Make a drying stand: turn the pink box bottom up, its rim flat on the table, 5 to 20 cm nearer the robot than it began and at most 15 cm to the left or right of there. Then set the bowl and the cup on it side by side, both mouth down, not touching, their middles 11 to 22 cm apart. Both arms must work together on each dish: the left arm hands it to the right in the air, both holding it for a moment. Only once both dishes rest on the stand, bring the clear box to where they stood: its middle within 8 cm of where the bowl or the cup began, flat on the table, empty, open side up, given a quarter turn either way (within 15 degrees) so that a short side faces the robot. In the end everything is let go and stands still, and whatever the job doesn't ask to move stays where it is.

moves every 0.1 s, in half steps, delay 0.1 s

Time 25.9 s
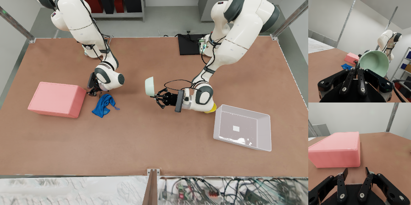C570 R365727357414551506508502600064e395589411 L490678324401493515516460590004e602603392

R501488532506506501500 L483506500504502505496
R502488526504504502500 L484506499
R503490518 L488508497
R501492512 L492506496
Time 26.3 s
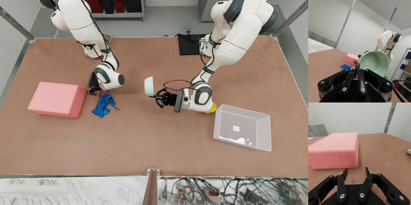C570 R365726359414550509510500599064e395589411 L488678324402491515517460590004e602605392

R500496507 L496502498
R497498502
L500496500
L501496502
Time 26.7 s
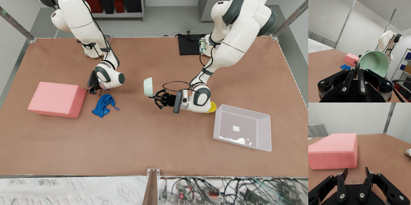C570 R365725361414550509511500599064e395588412 L487679324402490515518460590004e601606391

L501496502
R502504499 L502498503
R502504499
R502504499
R502504499
R502504499
R502504499
R502504499
R502504499
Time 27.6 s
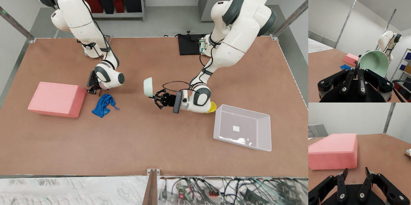C570 R365725361414550510511500599064e395588412 L487679323402490515518459590004e601606391

R502504499
R502504499
R502504499
R502504499
R502504499
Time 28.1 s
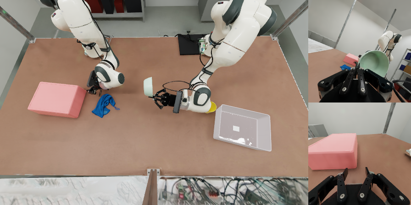C570 R365725361414550510511500599064e395588413 L487678324402490516518459590004e602606391

hold
hold
hold
hold
R514480495506490495516
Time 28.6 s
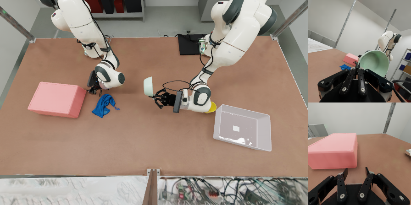C570 R365725361414550509510499599064e395588413 L487678324402490516518459589004e602606391

R530458490510480490516
R554422485518466481516
R573386480521456474500
R583358480524446469500
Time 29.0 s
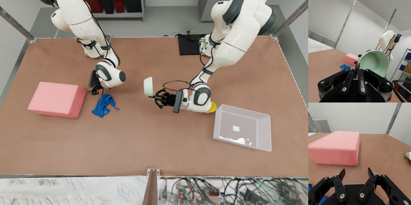C570 R370722359416554506502492600080e393585416 L488678324402491516518459589004e602606391

R584342485525440466500
R582338489525438466500
R581342492526438468500
R587354492528438467500
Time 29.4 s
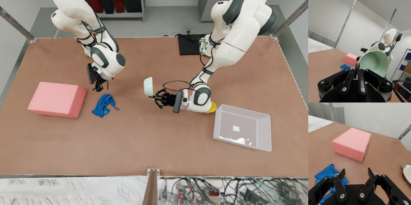C570 R385701354427568492471480594080e381573430 L488679324402491516518459589004e602606391

R598366494530440467500
R620382490530440467500
R638390484530440467500
R656396475530442467500
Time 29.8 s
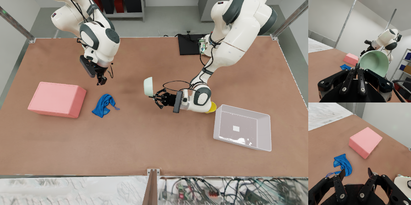C570 R400682352444581483440475576080e369568443 L488679324402491515518459589004e602606391

R664398469530442467500
R668400464530442470500
R668400461530442470500
R669402458530442470500
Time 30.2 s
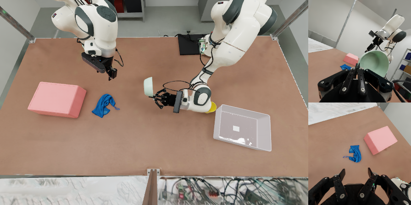C570 R423666349466592482416479550080e367567445 L488679324402491515518459589004e602606391

R669406458532442473500
R669410458532444476500
R670414457532444476500
R672444456525456484500
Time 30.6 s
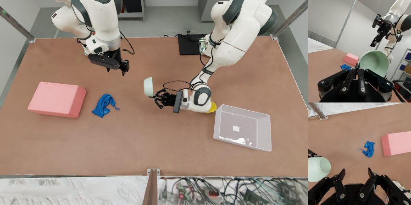C570 R447652345488599489403490520080e374569439 L488679324402491515518459589004e602606391

R670472457520466487500
R669502458515476494500
R671520461513480498500
R643550467510484500500
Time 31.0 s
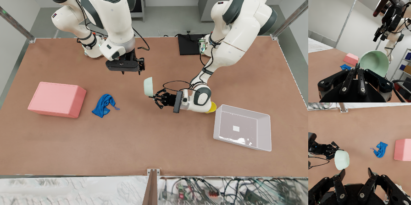C570 R469647340498600496400498503080e387576428 L488679324402491515518459589004e602606391

R618572474509488498500
R574582482507492500500
R543576490504494499500
R524560495
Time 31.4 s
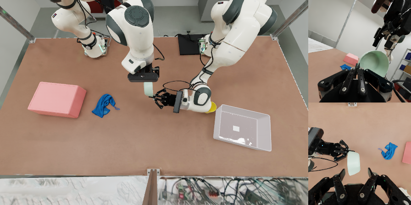C570 R484659336498600500400498498080e399586419 L488679324402491515518459589004e602606391

R516550501
R509530506
R507516510
R507504510
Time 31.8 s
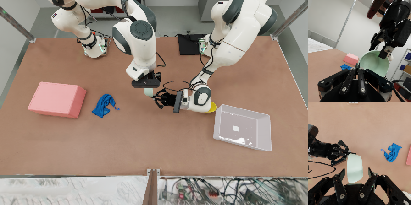C570 R486667335498600500400498498080e401588417 L488679324402491515518459590004e602606391

R507498510
R509496508
R507496510
R506496508
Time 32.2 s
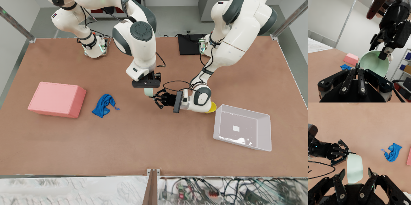C570 R486668335498600500400498497080e401588417 L488679324402491515518459590004e602606391

R505496506
R502496506
R500496503
hold
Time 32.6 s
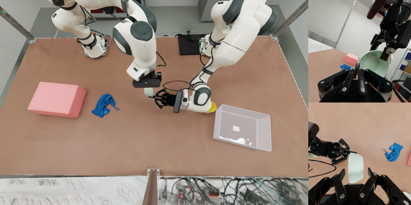C570 R487668336499600500400499496080e401588417 L488679324402491515518459590004e602606391

hold
hold
hold
hold
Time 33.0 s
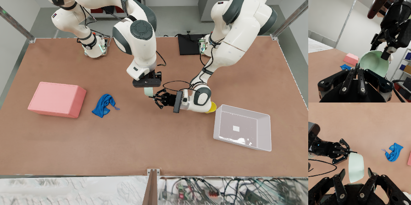C570 R487667336499600500400499496080e401588418 L488679324402491515518459590004e602606391

hold
R498502501501500502460
R498502501501500502460
R498502501501500502460
R498502501501500502460
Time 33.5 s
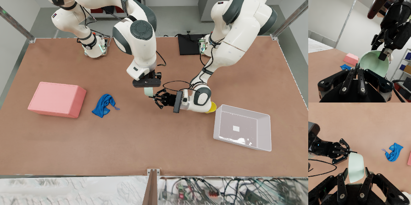C570 R487667336499600500400499496056e401588418 L488679324402491515518459590004e602606391

R500502500498500501460
R500502500498502501460
R500502500498502501460
hold
